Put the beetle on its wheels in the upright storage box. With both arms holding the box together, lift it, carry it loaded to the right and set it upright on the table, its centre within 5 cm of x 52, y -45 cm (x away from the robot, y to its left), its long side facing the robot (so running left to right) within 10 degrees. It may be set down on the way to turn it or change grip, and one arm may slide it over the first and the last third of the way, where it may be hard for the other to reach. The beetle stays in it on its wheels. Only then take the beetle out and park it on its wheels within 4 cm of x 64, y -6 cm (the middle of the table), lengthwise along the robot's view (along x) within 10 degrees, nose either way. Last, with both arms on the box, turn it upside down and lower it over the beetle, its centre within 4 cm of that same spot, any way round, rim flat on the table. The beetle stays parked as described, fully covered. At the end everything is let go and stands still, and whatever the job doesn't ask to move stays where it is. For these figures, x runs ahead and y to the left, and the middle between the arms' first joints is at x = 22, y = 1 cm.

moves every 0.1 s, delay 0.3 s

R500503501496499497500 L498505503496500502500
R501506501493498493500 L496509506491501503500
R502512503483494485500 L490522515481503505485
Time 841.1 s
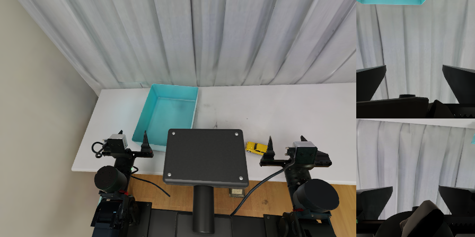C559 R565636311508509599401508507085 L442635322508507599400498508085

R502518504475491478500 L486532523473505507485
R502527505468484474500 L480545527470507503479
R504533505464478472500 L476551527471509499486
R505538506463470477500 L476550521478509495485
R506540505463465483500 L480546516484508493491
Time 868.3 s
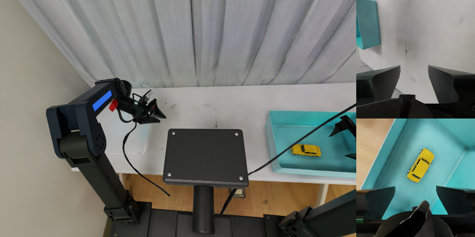C559 R615666314486598511474486595078 L463656343571571494430571504041

R506545505498516493500
R512547502500507494500
R512546504501504494500
R511534504502502494500
R511523504502502495500
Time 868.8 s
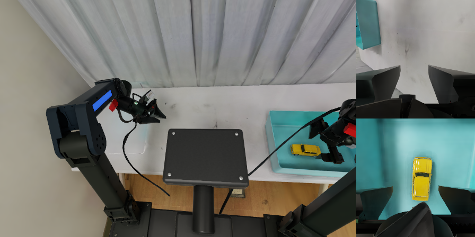C559 R608686316493600498510503599084 L463656343571571494430571504041

R511509504501502495460
R509502503501502496460
R508497502500502496460
R507497500499501496479
R507497499499501496488
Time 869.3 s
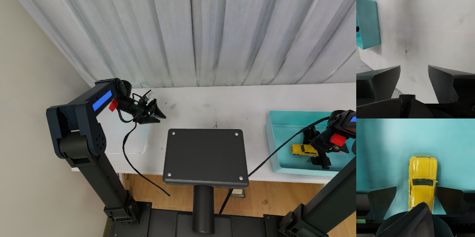C559 R609697317495600500511501599051 L463656343571571494430571504041

R508497499499502496488
R508497499499502496488
R506498499
R503498500
R502499500
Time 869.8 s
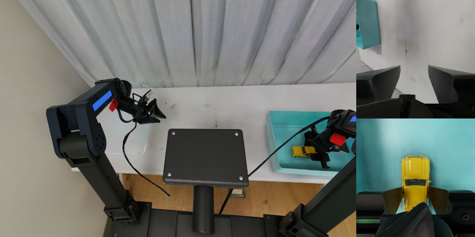C559 R610697317497600499512501599043 L464656343571571494430571504041

hold
hold
R500493501
R499485501
R499467501
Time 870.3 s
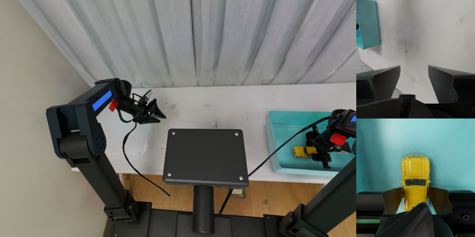C559 R611697316499600498513502599043 L464656343571571494430571504041

R500453502
R498439502501499501490
R495432500500498502490
R472446509499489502490
R451464519498481502490
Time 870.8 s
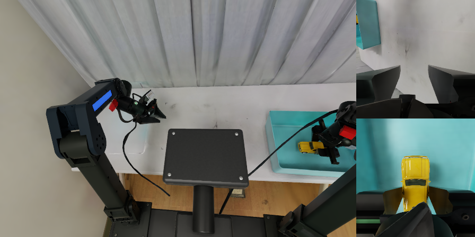C559 R612680318500600500513500599043 L464656343571571494430571504041

R435486528498474503490
R434496531500472502490
R435500533501472502490
R435502534500472502490
R434504533500471502490
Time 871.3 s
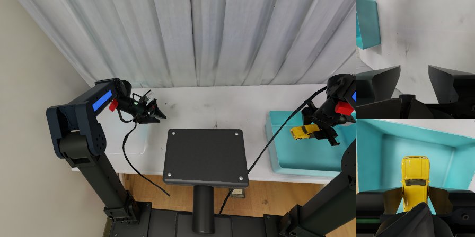C559 R592663328500600498483502598043 L464656343571571494430571504041

R434506531499470502490
R434512529499466502490
R434518527499463502490
R436526522499460502490
R438531520499457502490
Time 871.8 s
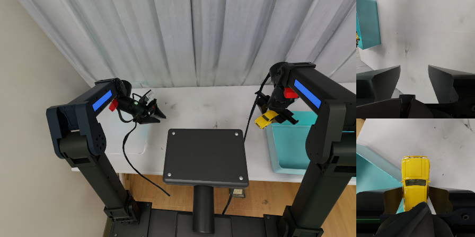C559 R561666345501600499438502578043 L464656343571571494430571504041

R442534519500458502490
R445535518500460502490
R458537513500470502490
R469539509500479502490
R483532506500490502490
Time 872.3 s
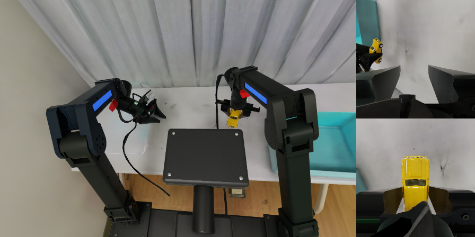C559 R534680355502600497403503525043 L464656343571571494430571504041

R489524504501496502490
R493512503
R495506502
R496504500
R496504500
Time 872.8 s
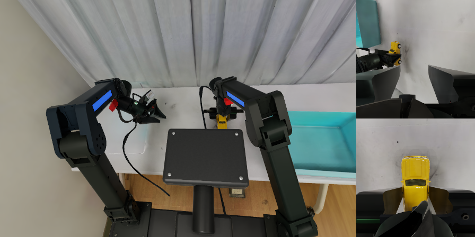C559 R527693358502600498400502507043 L464656343571571494430571504041

R496504500
R496504500
R497503500
R498501500
hold
hold
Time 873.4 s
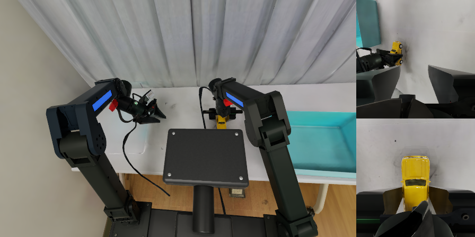C559 R526694358501600498400501507043 L464656343571571494430571504041

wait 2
R499504504
R499509507500501500490
R500511505
R501511503
R501506503
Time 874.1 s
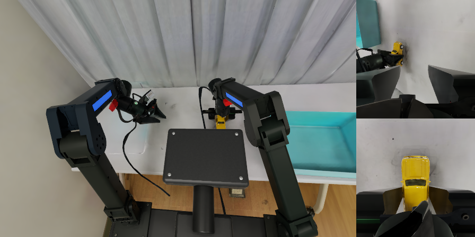C559 R525695359500600498400501507043 L464656343571571494430571504041

R500502503
R500500502500501500514
R501501501500501500514
R501501499500501500510
hold
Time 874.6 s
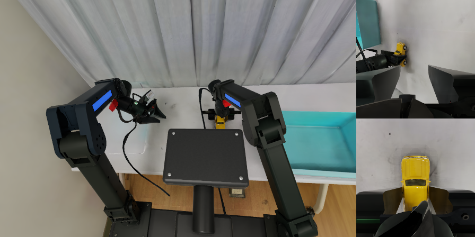C559 R525698360500600498400500507046 L464656343571571494430571504041

hold
hold
hold
hold
hold
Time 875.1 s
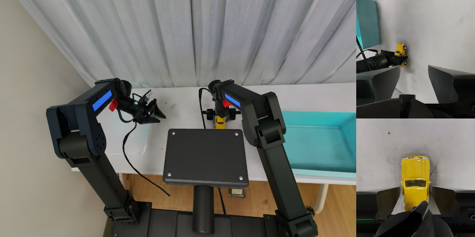C559 R525698360500600498400500508055 L464656343571571494430571504041

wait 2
R500492500
R500484500
R505465499500499500507
R510449498500499500507
R533450490
R552460481
R565468477499500500496
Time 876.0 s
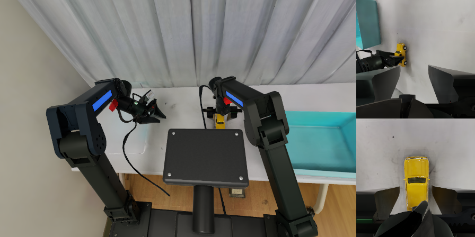C559 R527688360500600498400500508062 L464656343571571494430571504041

R565471478
R564475479502497500500
R565479480504497501500
R568485482505497501500
R569488485506497501500
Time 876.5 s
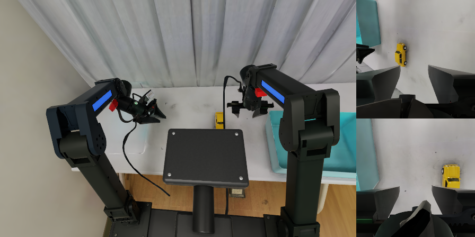C559 R555671348499600497401500510059 L464656343571571494430571504041

R568493486507497502500
R568496486508496502500
R568498487509496502500
R568498488509496502500
R568498489509496502500
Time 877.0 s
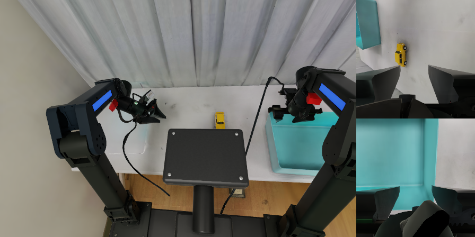C559 R590667336498600505401497512059 L464656343571571494430571504041

R568499489509496503500
R568500489509496503500
R568499488509496503500
R564499488509496503500
R559500488508496503500
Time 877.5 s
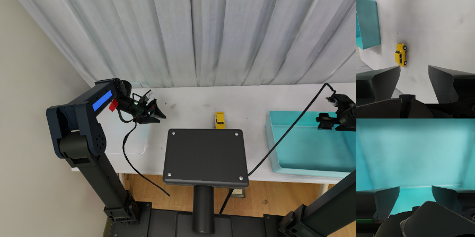C559 R625667327496598518401494511059 L464656343571571494430571504041

R545507494507496503494
R534514499506497503494
R515525509504497502490
R503533514503497502492
R497529515503497501493
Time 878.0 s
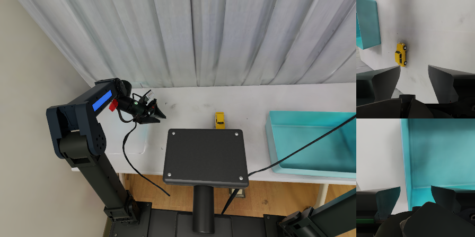C559 R653670320494596528401491510054 L464656343571571494430571504041

R496523513503498501500
R498510509503499500460
R499503507502499500460
R499500505502500501472
R499500505502500501492
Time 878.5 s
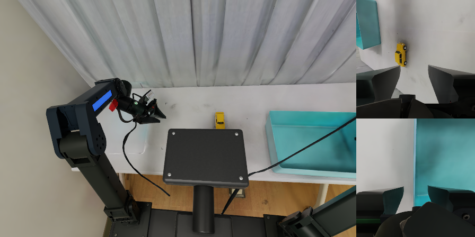C559 R654682323492596528401490507029 L464656343571571494430571504041

R498500504
R498500504
R498500504
R498500504
R498500504
R499500504
R499500503
R498500502
R498500502
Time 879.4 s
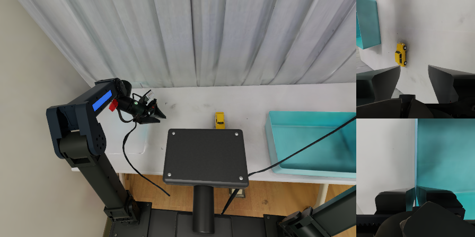C559 R654682324492595529401490508002 L464656343571571494430571504041

R498500502
hold
hold
hold
hold
hold
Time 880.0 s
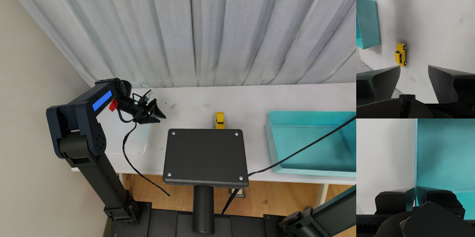C559 R654682324492595530401490507002 L464656343571571494430571504041

R495500495
R492500491
R482500482
R473501473
R460501467497500500499
R452501465497500499499
R445501470496501499499
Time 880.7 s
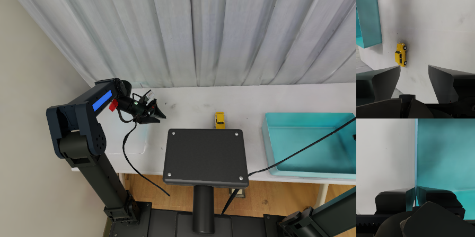C559 R647682321492594533401489506002 L464656343571571494430571504041

R442501478496501499499
R440500487496502499499
R440500491497503498499
R440500495497504498499
R442500496497504498499
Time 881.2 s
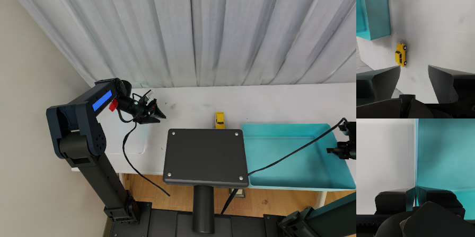C559 R618682312490594532401488504003 L464656343571571494430571504041

R443500497497504498499
R443499497498504498499
R444500497498505498499
R445499498499505498499
R456499500499506498499
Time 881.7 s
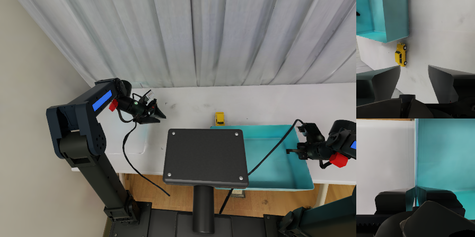C559 R586682313490594531401488502003 L464656343571571494430571504041

R466499500499506498499
R479499500499506497499
R485499500500505497499
R496499500500504497499
R503499500500503497499
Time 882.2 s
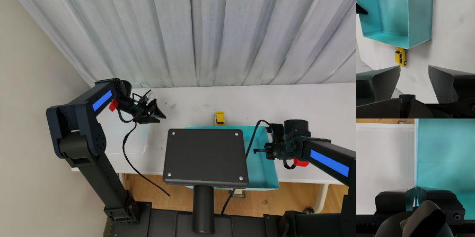C559 R563682314490595529401488504003 L464656343571571494430571504041

R506499500500503497499
R507498500500503497499
R507498500501503497499
R506499500500503497499
R506499501500502497499
R506499501501502497499
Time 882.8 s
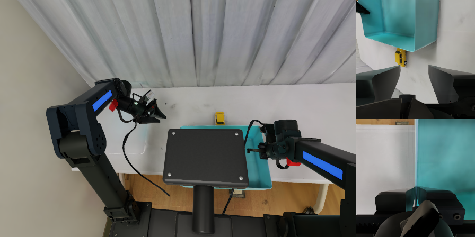C559 R560682314490595529401488505003 L464656343571571494430571504041

R505499501501501497499
R505499501
R503499502
R502499502
R502499502
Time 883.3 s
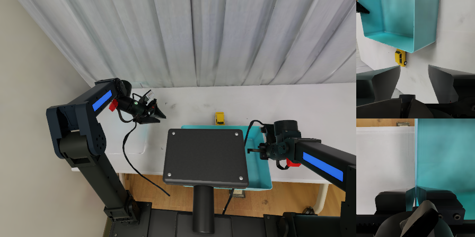C559 R560682313491595529401489506002 L464656343571571494430571504041

R501499502
hold
hold
R500499501500500500537
R500499501500500500537
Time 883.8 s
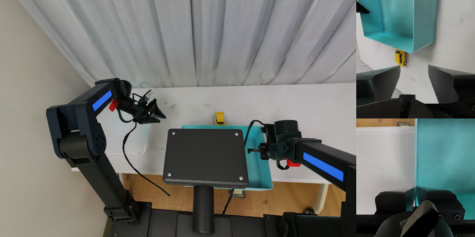C559 R561682313492595529401490507002 L464656343571571494430571504041

R501492498500500500526
R501485495500500500507
R502474493496505503500 L502501500496496500500
R502468492491509506500 L504502500493493500500
R500476500483521512500 L511507501484485501500
R498488507476530518500 L516510501477479501500
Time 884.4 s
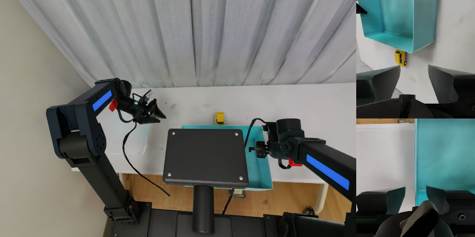C559 R562675314493595531401490508038 L464656343571571494429571503041

R496496513471537522500 L521513502469471502500
R494498516469541524500 L523516502464466502500
R491499517468542524500 L524517503461463503500
R489500517468542524500 L524517503461462503500
R486502518467542524506 L524517503461462503500
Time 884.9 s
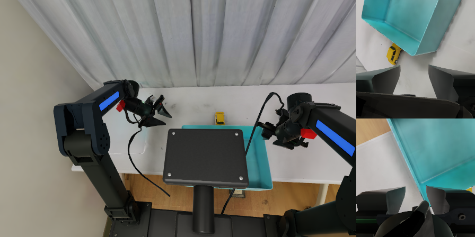C559 R563668322476597508421476556038 L472660343570571491434559454041

R485503519467543524506 L524517503460462503500
R485503517469539522506 L521516502464466503505
R486502515472536521500 L519514502467470503505
R489501509478526515500 L513511501476478502500
R492500505484517511500 L508508501484485501500
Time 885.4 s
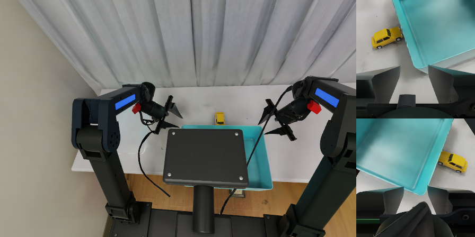C559 R560669336442581496481491598044 L483667344570571489472513405042

R494499500490509506500 L502505500492492501500
R496500496493504504500 L500504499495496501500
R497500495495502503500 L500504498497498501500
R498501494495501502500 L500504498
R498501494495501502500 L499504498
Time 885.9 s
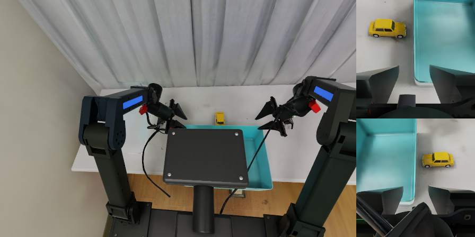C559 R557670340430572499505506600046 L487669344570570489492492401045

R498501494495501502500 L499503498
R498500496497501502500 L499503498
R499500498 L499502499
L499502499
hold
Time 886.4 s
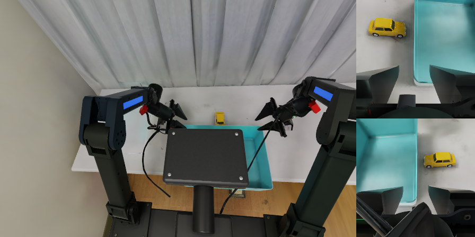C559 R557670339429570498506510599046 L487669344570570488493491401045

hold
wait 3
R495505499 L505505499
R491509499 L510509499
R484517500500501499486 L519517500500501500487
R478522501501501499486 L525522501501501500486
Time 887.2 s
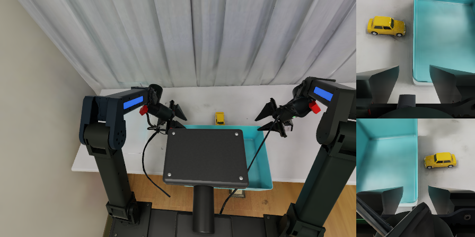C559 R557670338428570497507511599046 L487670343570570488494489401045

R481519502502501499488 L523520501501501500487
R486513504502501500494 L517514502501500499494
R494507504502501500470 L508506503502500499470
R498503503502501500472 L503504502502500500472
R500501502501500499487 L499504502502500502486
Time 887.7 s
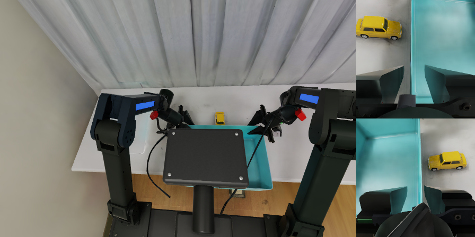C559 R548678337428570497507512599029 L497678342570570485492488401028

R501502500 L498505500
R501502500 L498505499
R501502500 L498505500
R502502500 L498505500
R502502500 L498505499
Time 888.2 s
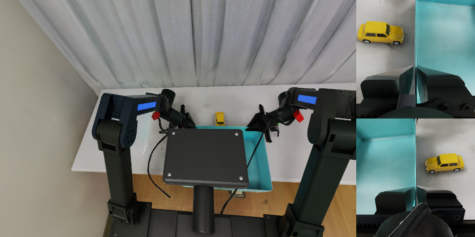C559 R547678338428569499508511599002 L498678343571569487492490401002

R501502500 L498505500
R501502500 L498504500
R502502500 L498504499
R501502500 L498504499
R501502500 L498504500
R501501500 L498504499
R502501500 L498504499
R501502500 L498504500
R501501500 L498504499
L498504499
R501501500 L498504500
R501496499 L498500499
R501492499 L498495499
R501479499502500500499 L498482499501500502499
R500466498 L498469499502500502499
R499448500506500502499 L498451501506499500499
R499438503509500502499 L498440503509499500499
R499431510517500502499 L498433511516499499499
R499429516522501502499 L497431517521499499499
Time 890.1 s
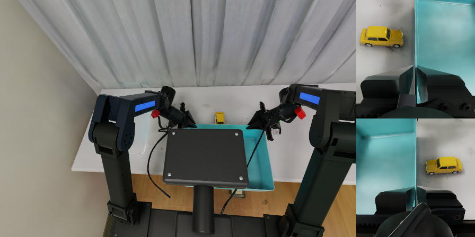C559 R548670339430571500507507599002 L498669342570570489492493401003

R499431521527500503499 L498433522526499498499
R498433523530499503499 L497435523529499498499
R499437525531499503499 L498440525530499498499
R499439526533499503499 L498442526532499499499
R499446527534499503499 L498449528533500499499
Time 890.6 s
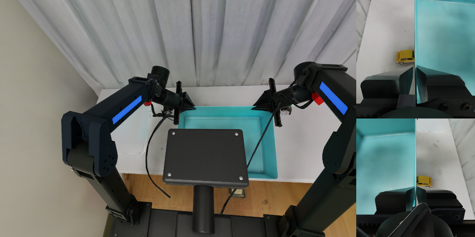C559 R548642346433570523506475597002 L499641349572568513492526404003

R499450528535498503499 L498453529534500499499
R499455531535497503499 L498458532535500499499
R499455533537497503499 L498458535536500499499
R499460533538497502499 L498463534537500498499
R499465530538497501499 L498468532537501498499
